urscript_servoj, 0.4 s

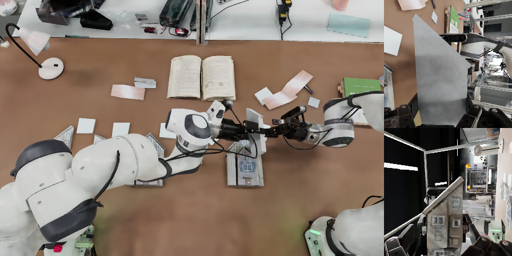R joints -17 32 14 -140 86 75 -80, 384 -253 230, -3 94 35, 0 35 -94, 87. L joints -78 32 19 -100 -119 147 36, 343 -216 242, 2 -92 -40, 2 -40 92, 72. Camera 1 4 1129, 38 2 -93, 3 -100 -1
servoj([-0.2974, 0.5551, 0.2423, -2.4414, 1.5009, 1.3140, -1.3969]) # right
rq_move(0) # right
servoj([-1.3694, 0.5622, 0.3257, -1.7396, -2.0843, 2.5570, 0.6198]) # left
rq_move(45) # left

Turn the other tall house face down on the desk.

servoj([-0.2619, 0.4474, 0.1973, -2.3883, 1.4636, 1.5161, -1.3219]) # right
servoj([-1.4852, 0.4875, 0.3575, -1.8259, -1.5387, 2.7373, 0.1039]) # left
rq_move(162) # left
